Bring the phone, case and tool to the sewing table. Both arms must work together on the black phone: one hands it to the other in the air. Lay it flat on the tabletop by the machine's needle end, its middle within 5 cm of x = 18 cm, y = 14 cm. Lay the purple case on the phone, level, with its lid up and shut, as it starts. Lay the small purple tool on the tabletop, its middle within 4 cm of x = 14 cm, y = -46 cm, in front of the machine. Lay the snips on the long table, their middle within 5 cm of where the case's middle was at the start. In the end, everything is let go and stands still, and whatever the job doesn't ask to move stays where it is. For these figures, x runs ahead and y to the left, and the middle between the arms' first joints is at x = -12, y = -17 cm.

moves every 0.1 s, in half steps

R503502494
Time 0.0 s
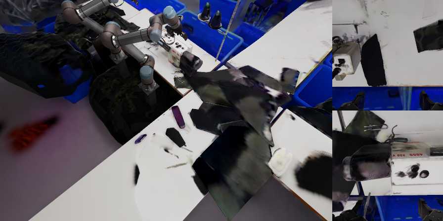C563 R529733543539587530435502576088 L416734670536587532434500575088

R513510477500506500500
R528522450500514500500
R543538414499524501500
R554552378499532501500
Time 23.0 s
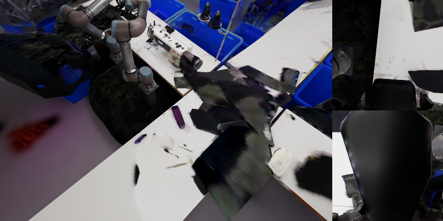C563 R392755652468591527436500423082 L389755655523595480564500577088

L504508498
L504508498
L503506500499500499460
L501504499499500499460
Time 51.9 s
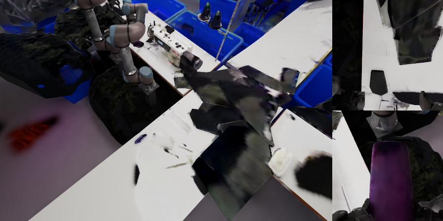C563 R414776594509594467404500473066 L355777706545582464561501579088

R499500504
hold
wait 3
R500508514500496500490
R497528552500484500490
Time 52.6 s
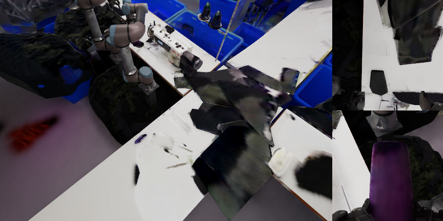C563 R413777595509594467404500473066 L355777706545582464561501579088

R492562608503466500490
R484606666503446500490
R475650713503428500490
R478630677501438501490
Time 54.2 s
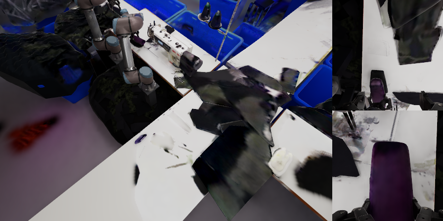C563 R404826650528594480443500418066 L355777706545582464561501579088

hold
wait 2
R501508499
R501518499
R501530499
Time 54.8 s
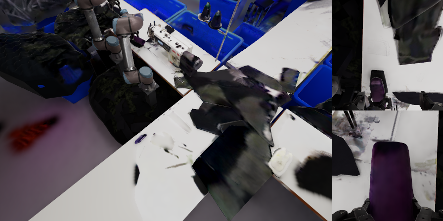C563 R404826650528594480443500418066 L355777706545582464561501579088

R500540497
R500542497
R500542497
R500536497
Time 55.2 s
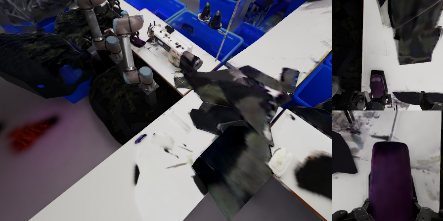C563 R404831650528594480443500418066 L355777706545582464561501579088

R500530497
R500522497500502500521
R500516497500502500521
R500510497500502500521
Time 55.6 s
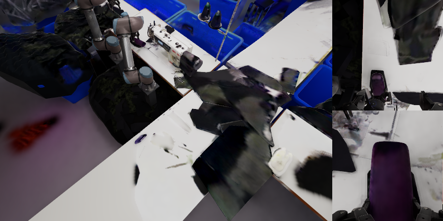C563 R404834650528594481443500418067 L355777706545582464561501579088

R500506497500500500521
R500496497500500500520
R501486496
R503476497
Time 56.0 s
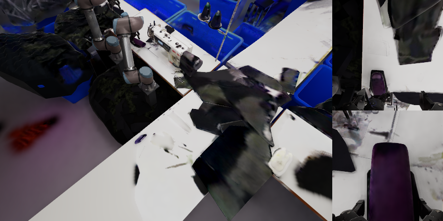C563 R404834650528594480443500418087 L355777706545582464561501579088

R501464499
R501456499
R501450501
R501450501501500501463
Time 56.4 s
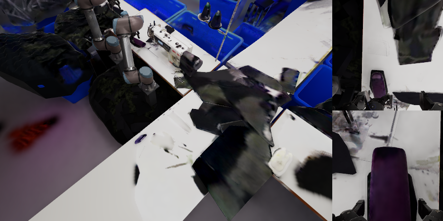C563 R404831649528594480443500418087 L355777706545582464561501579088

R501450501501500501463
R500454503501500501463
R500460503
R501470501500502500474
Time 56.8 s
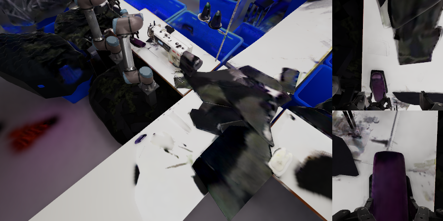C563 R404826649528594480443500418055 L355777706545582464561501579088

R501478501500502500489
R501484501
R501488501
R501490501
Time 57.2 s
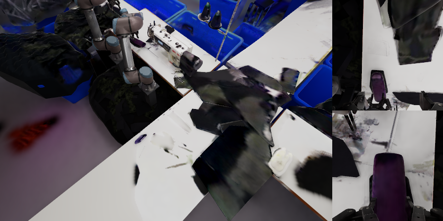C563 R404824649528594480443499418050 L355777706545582464561501579088

R501492501
R501494501
hold
hold
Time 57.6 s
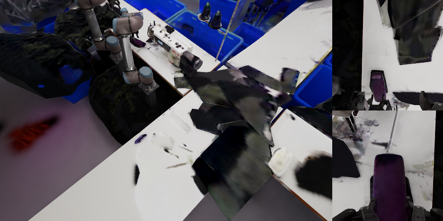C563 R404823650528594480443500418050 L355777706545582464561501579088

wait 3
R504496490
R517474467
R538444428
R560414384501500501500
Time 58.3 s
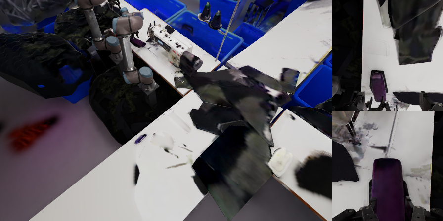C563 R406820646528594480443500418050 L355777706545582464561501579088

R579392335
R593384291503502503500
R574412325
R575424301
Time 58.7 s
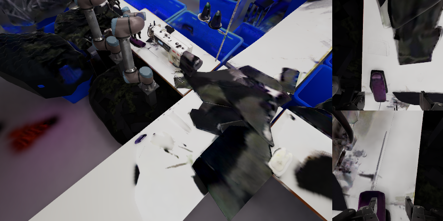C563 R416807625527595481442500418050 L355777706545582464561501579088

R573440286503502503500
R571454265
R567470263
R553488286503502503500
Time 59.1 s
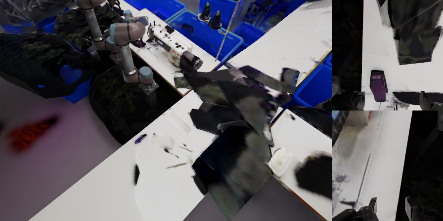C563 R424800599526595482442500419050 L355777706545582464561501579088

R539500333
R525504389
R514506436
R507504466
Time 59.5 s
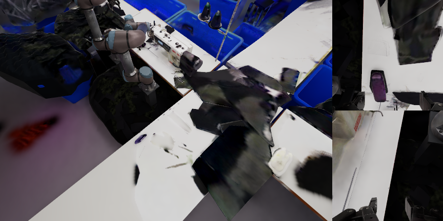C563 R428800584525595483441501419050 L355777706545582464561501579088

R502504483
R503504491
R501504496
hold
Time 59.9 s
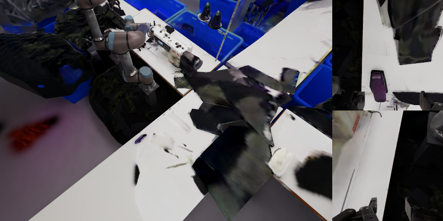C563 R428800582525595483441501419050 L355777706545582464561501579088

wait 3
R506498500
R523498497499502501500
R549496489499504504500
R580492479499508507500
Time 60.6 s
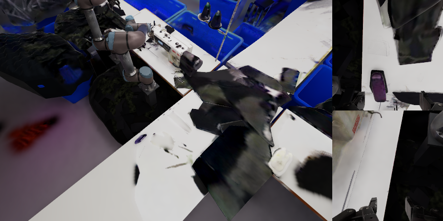C563 R431800582524595482440500420050 L355777706545582464561501579088

R609490466499512510500
R634490451500516511500
R655492435503518514500
R666496417505520513500
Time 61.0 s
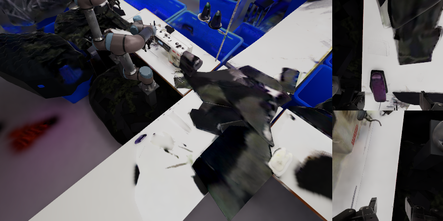C563 R446799576518596481436497423050 L355777706545582464561501579088

R670500399506522514500
R665506383507522513500
R656510370510524512500
R642518361510524510500
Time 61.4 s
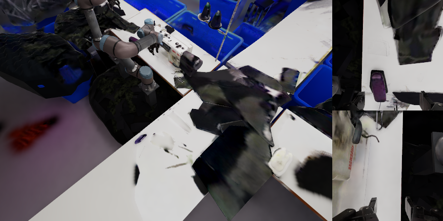C563 R467799563511598483429495430050 L355777706545582464561501579088

R626524358512524508500
R606528358511522505500
R591532363511522502500
R573536371510520501500
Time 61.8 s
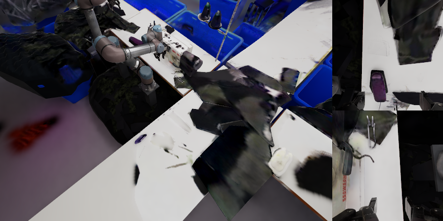C563 R481802546507599486423497437050 L355777706545582464561501579088

R559536382508518500500
R545536397507516498500
R536534413506514497500
R526528431506512497500
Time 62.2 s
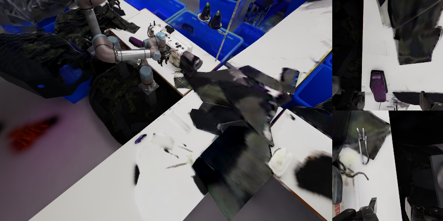C563 R487807533506599489418499442050 L355777706545582464561501579088

R517522450504508498500
R510514469501506499500
R505508483
R503504491
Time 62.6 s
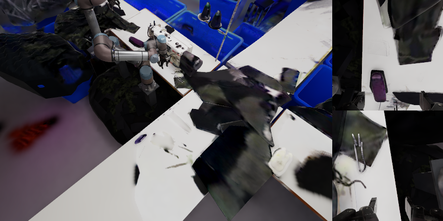C563 R489809529507599490417500444050 L355777706545582464561501579088

R501500496
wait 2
R511502500501498501500
R537510499503494503500
R578522496504486507500
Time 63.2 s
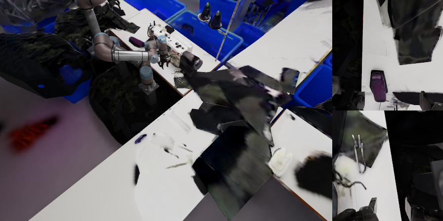C563 R489809528507599490417500444050 L355777706545582464561501579088

R621540488507480510500
R656558474512474511500
R676576460513470512500
R675588445514470511500
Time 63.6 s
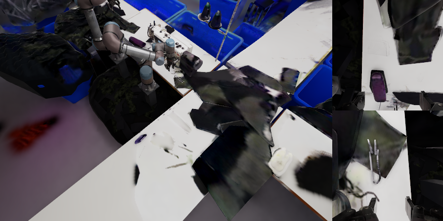C563 R507815526502600494423498436050 L355777706545582464561501579088

R657588439514472508500
R620574446511478505500
R581552461509486503500
R547532476504492501500
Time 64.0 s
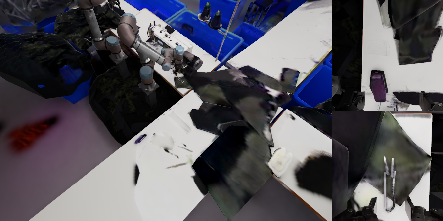C563 R522824519500600499430499429050 L355777706545582464561501579088

R525516488
R514508494
R507504498
R506500500
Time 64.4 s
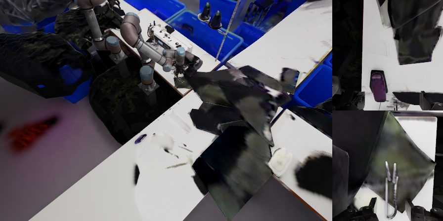C563 R524826518499600500430500428050 L355777706545582464561501579088

hold
hold
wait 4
R499508499
R497516497
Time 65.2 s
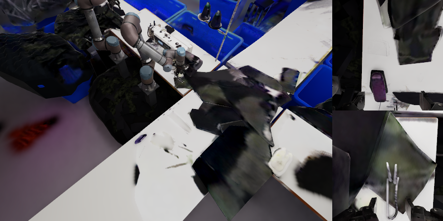C563 R525826518500600500431500428050 L355777706545582464561501579088

R498526496
R497536494
R498540493
R498542493
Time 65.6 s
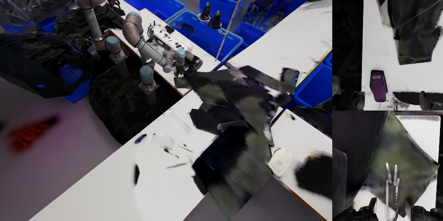C563 R525829518500600500431500428050 L355777706545582464561501579088

R498544493500502500500
R498544493
R497542494
R498538496
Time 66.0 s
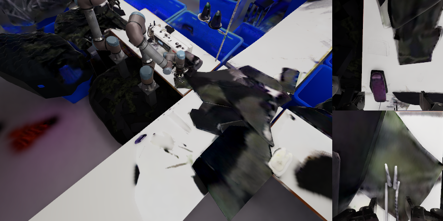C563 R525834517500600500430500429050 L355777706545582464561501579088

R497532497
R499528499
R499520499500500500460
R499514499500500500460
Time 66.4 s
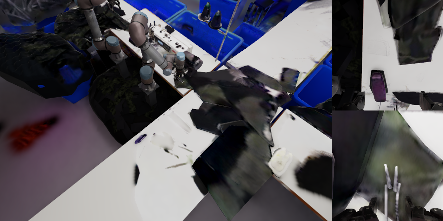C563 R525837517500600500430500429050 L355777706545582464561501579088

R497510500500500500460
R497506500
R497504500500500500461
R497504500500500500474
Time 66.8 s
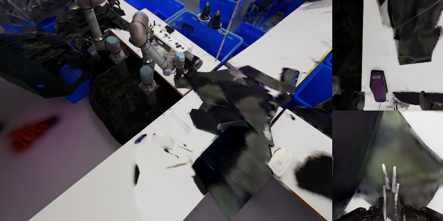C563 R525838517500600500430500429026 L355777706545582464561501579088

R497502500501500501474
R497502500501500501474
R497494500
R497484500
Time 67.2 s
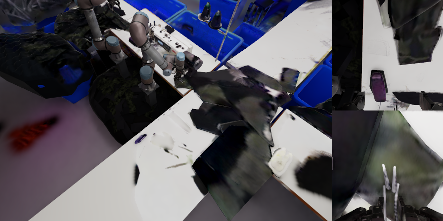C563 R525838517500600500430500429026 L355777706545582464561501579088

R497474500
R500464500
R501458499
R501454499
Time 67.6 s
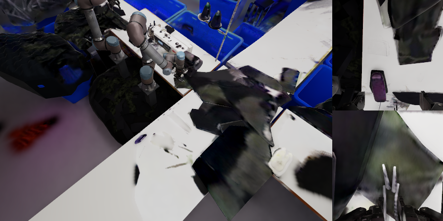C563 R525836517500600501430500429026 L355777706545582464561501579088

R501454499
R503454500
R503458500
R503464500
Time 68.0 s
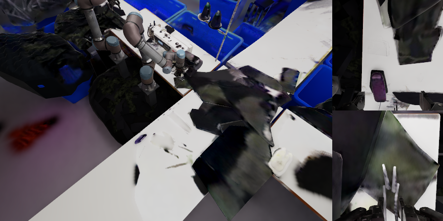C563 R525830517500600501430500429026 L355777706545582464561501579088

R503474500
R503482500
R501490499
R501492499
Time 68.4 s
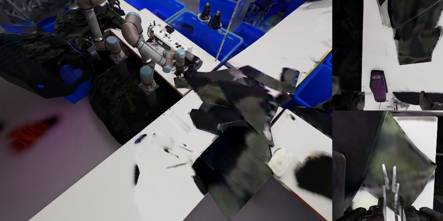C563 R525828517500600501430500429026 L355777706545582464561501579088

R501496499
hold
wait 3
R498496490500506500490
R497484462500518500490
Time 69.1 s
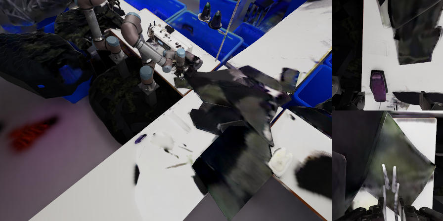C563 R525827516500600501430500429026 L355777706545582464561501579088

R488466423499538501490
R475450383499558501490
R459438354499574501490
R442432343497584500490
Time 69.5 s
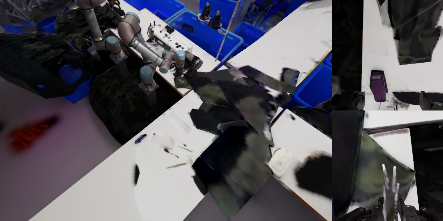C563 R523821504500600500416500445026 L355777706545582464561501579088

R429436351500586500490
R426446372500578500490
R435460406500562500490
R454476440500542500490
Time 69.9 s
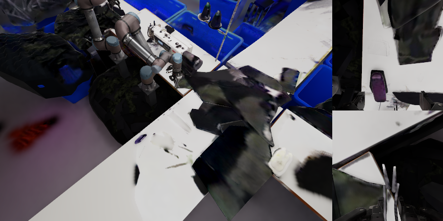C563 R516815488500600500404500472026 L355777706545582464561501579088

R471488467500526500490
R484494485500514500490
R491500495500506500490
R493500499
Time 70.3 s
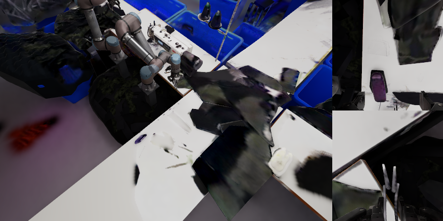C563 R513813484501600499402501483026 L355777706545582464561501579088

R496502502
R496502502
hold
hold
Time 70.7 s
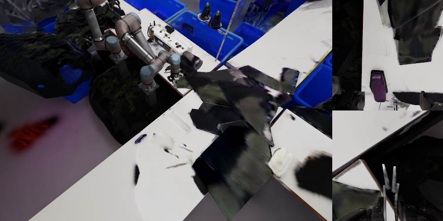C563 R512813484500600500401500483026 L355777706545582464561501579088

R505500491
R522496463501498501490
R543494417501494501490
R565494361500492500490
R579502302500488500490
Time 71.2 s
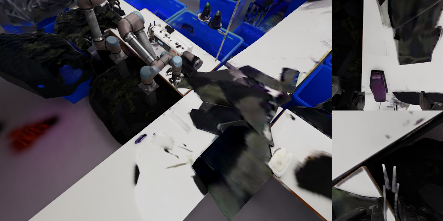C563 R515813479500600500402500482026 L355777706545582464561501579088

R579516250500484500490
R559516292500488500490
R547534264500486500490
R528550246500486500490
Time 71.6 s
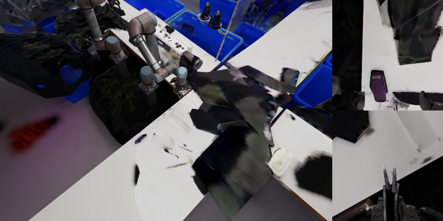C563 R524814453499600500403500476026 L355777706545582464561501579088

R517544296499488499490
R502560279499488499490
R487568284499488499490
R477572294500490500490
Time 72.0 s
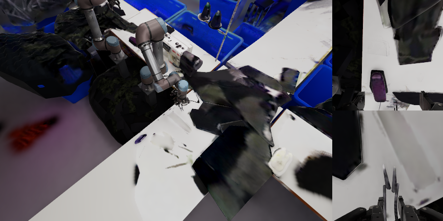C563 R525822423500600500404500471026 L355777706545582464561501579088

R474564330500492500490
R478546383
R485528428
R493514461
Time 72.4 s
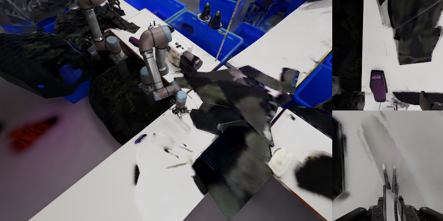C563 R522828407499600501405500468026 L355777706545582464561501579088

R498506479
R501502487
R501502493
R503500494
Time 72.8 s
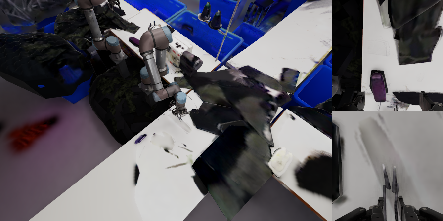C563 R522828405500600500405500468026 L355777706545582464561501579088

hold
hold
hold
R500508503
R500516503
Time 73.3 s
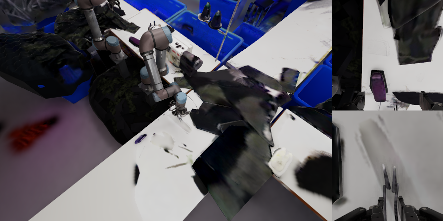C563 R522828405500600500405500468026 L355777706545582464561501579088

R500526503
R499536504
R499540504
R499542504
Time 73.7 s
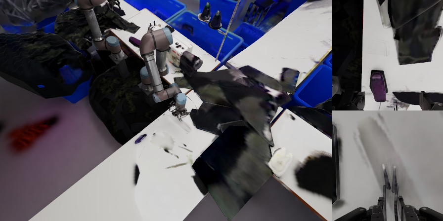C563 R522832405500600500405500468026 L355777706545582464561501579088

R499540504
R499538504
R499532504
R497528506
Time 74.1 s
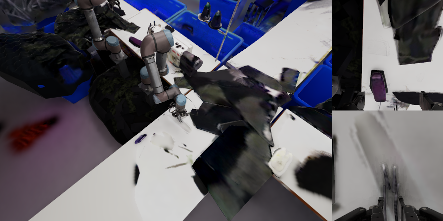C563 R522836404500600500405500468026 L355777706545582464561501579088

R497520506500500500519
R497514506500500500519
R499508504500500500519
R499506504500500500519
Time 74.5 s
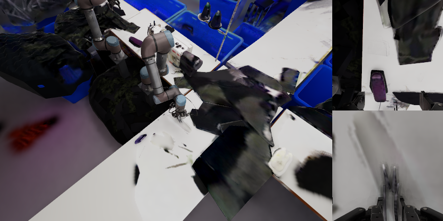C563 R522838405500600500405500468036 L355777706545582464561501579088

R499496504500500500532
R499488504501500501516
R499478504501500501515
R500468503500500500515
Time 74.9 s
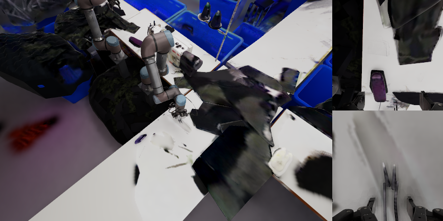C563 R522838405500600500405500468054 L355777706545582464561501579088

R501460499500500500506
R501456499
R501456499
R501456499
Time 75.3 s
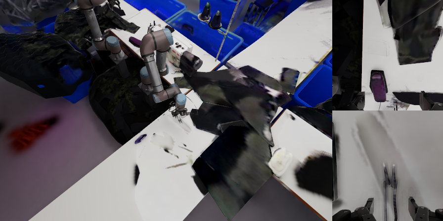C563 R522833405500600501405500468060 L355777706545582464561501579088

R501462499
R501468499
R501476499
R501484499
